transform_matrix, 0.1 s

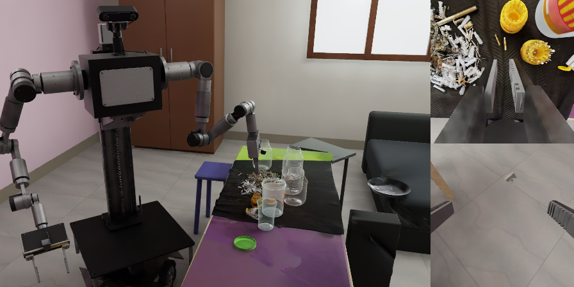R 393 -394 -48, 77 2 -64, 1 -100 -1, 92. L 366 514 144, 10 11 -99, 77 -64 1, 12. Base. Camera 1653 -445 860, -82 47 -34, 50 87 0
right matrix: 0.635 0.010 0.772 0.393 -0.005 -1.000 0.017 -0.394 0.772 -0.015 -0.635 -0.048; gripper: 0.092
left matrix: 0.630 0.770 0.101 0.366 0.762 -0.638 0.109 0.514 0.149 0.008 -0.989 0.144; gripper: 0.012
base: 0.000 0.000 0.000

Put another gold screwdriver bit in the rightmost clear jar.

right matrix: 0.635 0.010 0.773 0.393 -0.005 -1.000 0.017 -0.394 0.773 -0.015 -0.635 -0.048
left matrix: 0.629 0.771 0.094 0.374 0.762 -0.636 0.118 0.518 0.150 -0.003 -0.989 0.111
